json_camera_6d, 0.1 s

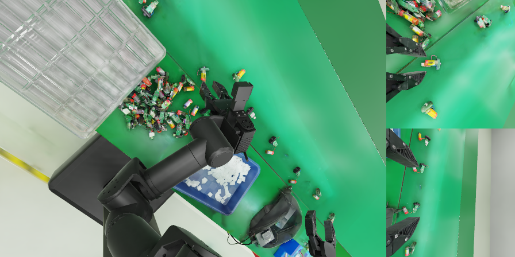R 469 306 830, 23 -81 53, 76 50 42, 108. L 55 -147 770, -31 -70 64, 94 -10 34, 37. Camera 758, 36 21 -91
{"right": {"position": [0.469, 0.306, 0.830], "rotation": [0.607, -0.307, -0.733, 0.760, 0.495, 0.421], "gripper": 0.108}, "left": {"position": [0.055, -0.147, 0.770], "rotation": [0.173, -0.708, -0.685, 0.935, -0.100, 0.339], "gripper": 0.037}}

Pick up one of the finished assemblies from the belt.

{"right": {"position": [0.469, 0.306, 0.830], "rotation": [0.607, -0.307, -0.733, 0.760, 0.495, 0.421], "gripper": 0.108}, "left": {"position": [0.047, -0.166, 0.782], "rotation": [0.162, -0.707, -0.688, 0.932, -0.119, 0.342], "gripper": 0.036}}
